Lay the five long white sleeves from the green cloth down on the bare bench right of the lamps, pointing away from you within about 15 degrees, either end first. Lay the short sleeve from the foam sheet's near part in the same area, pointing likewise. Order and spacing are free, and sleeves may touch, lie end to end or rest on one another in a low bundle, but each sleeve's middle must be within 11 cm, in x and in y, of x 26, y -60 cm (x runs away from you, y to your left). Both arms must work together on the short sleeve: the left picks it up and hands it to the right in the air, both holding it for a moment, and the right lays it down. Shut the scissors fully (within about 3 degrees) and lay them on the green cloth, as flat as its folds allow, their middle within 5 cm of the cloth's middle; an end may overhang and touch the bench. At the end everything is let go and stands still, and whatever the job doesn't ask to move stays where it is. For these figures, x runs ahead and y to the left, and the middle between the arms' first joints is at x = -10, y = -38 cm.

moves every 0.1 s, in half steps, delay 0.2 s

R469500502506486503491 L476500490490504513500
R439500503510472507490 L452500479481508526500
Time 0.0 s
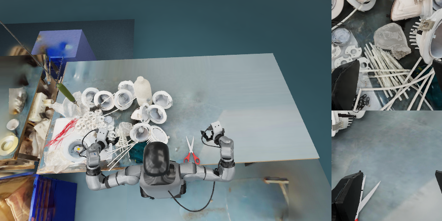C562 R558743345466562571591504540080e573734280 L419746337528562573595494468080e409734269

R415498504514462512485 L434492477478510538500
R409500504514458512490 L431482480482512539500
R407500504515456510485e499508501 L430482479482514539500
R407500504515456510489e499504504 L428482477482514539500
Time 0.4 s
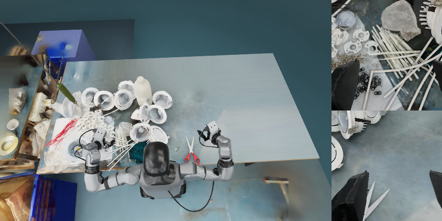C562 R547743347451554568583506555062e573736281 L410748333520577560593504463080e410728268

R405498502515456513485 L428484477481514541500
R405496502517456512490 L428486477481512541500
R407498498513458510487 L437488478481510535500
R408500494511460509491 L444488479485508531500e506476500
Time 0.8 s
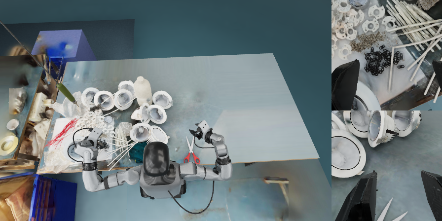C562 R532742348432545558566504575044e572738283 L399747328507588546587518454080e410723269

R411502491507462507489 L466490488493506518500e504478496
R410502490506462506493 L484486498501504510500
R410504484501466501489 L498482507508502500500
R411506480499468501492 L500490503
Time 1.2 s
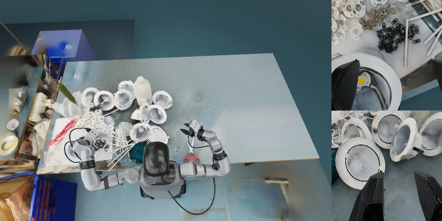C562 R516742348418538543547501588030e572739290 L392747325497593538582524448080e411720269

R413508478497468500500 L500494500
R416508476494470497500 L500496500
R416508473490474496500 Le504484493
R419510470489476494500 Le506482494
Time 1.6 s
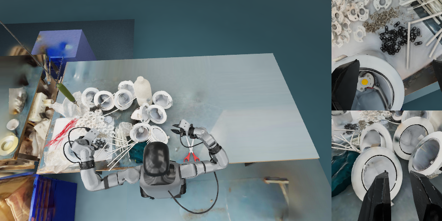C562 R501741345412537528530499595023e569737300 L392746326497592539582525448080e411719269

R419512467486478491500 L503494503
R422516464486480488500 L503490506506502500500
R423514463486480486500
R426518469488484484500 L497502497
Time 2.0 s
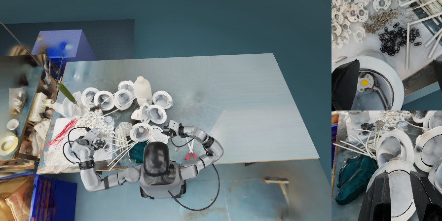C562 R486741340410542514516502599023e563736313 L392746326497591541582525448080e412717268

R424520470490486484500
R426520472492488486500
R426522474495492486500 Le506484494
R425524480497494486500 Le506482494
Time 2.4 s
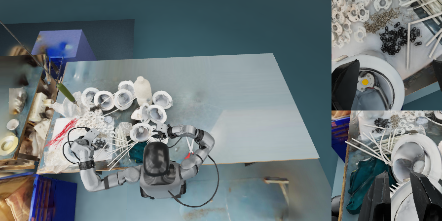C562 R473744335413549503507506600023e551734324 L392746326497592540582525448080e412717268

R427526482500496486500 L503496503
R425530486506498486500 L503494506
R424532487510502487500
R427530490512502489500e412510512 L497504497
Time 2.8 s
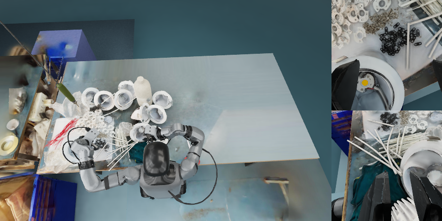C562 R459749332417557501505506600023e537734331 L392746326498591541581525448080e412715268

R427532496514506489500e414514505 L500504497
R429534501517508489500
R432536504520510489500
R432538507521510491500 Le506486497
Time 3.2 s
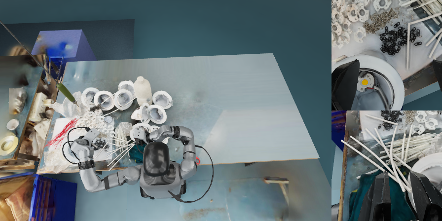C562 R446756330422562505508501600023e523736332 L392746326497592540582525448080e412715268

R429540504523510492500 Le506486497
R431538506523512492500
R435536507523512492500 L503494506
R442530509520510492500
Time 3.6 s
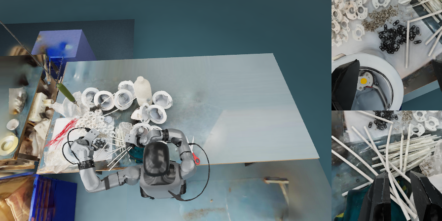C562 R435765329427566517513490599023e510737330 L392746326497592540582525448080e413713267

R450524509517508495500
R459518503514506497500e457502472
R466512502511504497500
R477504502510502499500
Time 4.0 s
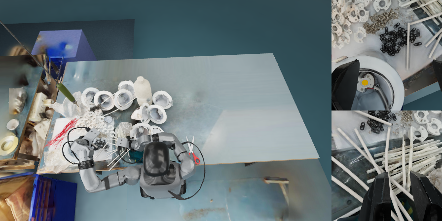C562 R426771330431568527518480596023e501738325 L392746326497592540582525448080e413713267

R480502502507502499500
R480500497508500500500 Le506488497
R480500497508500500500 Le506488497
R479500493507498499500
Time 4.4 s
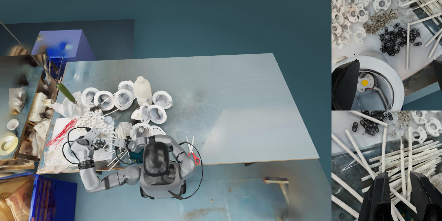C562 R423773332434568531521477595023e496738322 L392747326497592539582525448080e413713267

R480500497507498499500 L500496503
R480500497507498499500
R483500491506498500500 L497502497
R489496494
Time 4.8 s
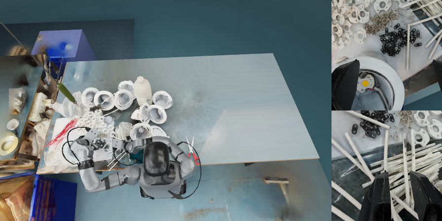C562 R420775331435568533521474594023e494737320 L392746326497591540582525448080e414712267

R492492494
R492490494504496501500
R493490493504496501500
R492492491503496503500
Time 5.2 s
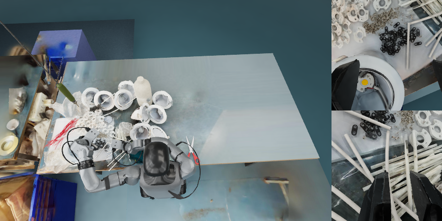C562 R420775332436568534522474594023e493737319 L392746326497592540582525448080e414712267

R495494491
R496494496
R499496499
hold
